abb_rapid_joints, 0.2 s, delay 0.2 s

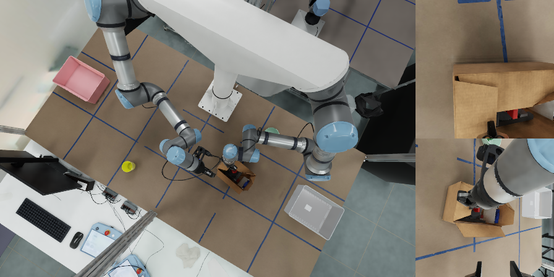R joints 38 -22 73 -57 127 267, 502 207 340, 1 64 -77, 0 77 64, 42. L joints -30 -109 -118 -78 -94 125, 412 300 130, 22 22 -95, 17 95 26, 0. Camera 445 151 1362, -10 -6 -99, -50 87 0
T_ROB_R: MoveAbsJ [38.3,-22.4,73.3,-57.0,127.4,266.5], vmax, fine, tool0;
T_ROB_R: g_MoveTo 42.3;
T_ROB_L: MoveAbsJ [-30.3,-109.0,-118.0,-78.4,-93.8,124.6], vmax, fine, tool0;
T_ROB_L: g_MoveTo 0.2;

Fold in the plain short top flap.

T_ROB_R: g_MoveTo 42.9;
T_ROB_L: MoveAbsJ [-32.0,-110.3,-121.7,-73.4,-95.2,126.0], vmax, fine, tool0;
T_ROB_L: g_MoveTo 0.4;
